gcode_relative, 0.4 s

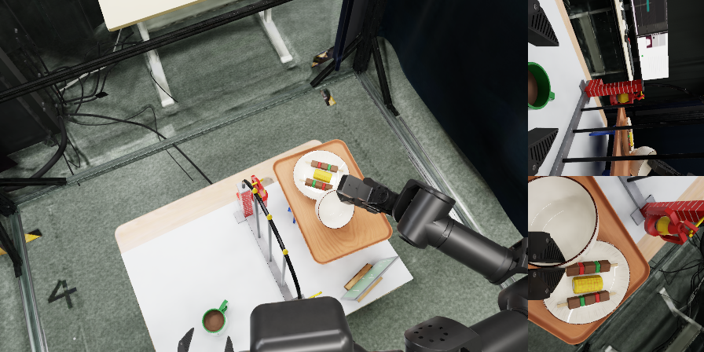R 494 -221 216, 48 31 -82, 82 -48 30, 6. L 166 194 120, 95 -30 -13, -31 -94 -13, 94. Camera 17 39 1359, 44 -3 -90, -11 -99 -2

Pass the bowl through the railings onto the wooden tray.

T1 G91 G1 X-3.4 Y-40.1 Z-10.9 A-6.1 B14.7 C0.8 S0.0
T2 G91 G1 X-23.3 Y13.6 Z-18.7 A-2.1 B7.4 C-0.3 S93.8
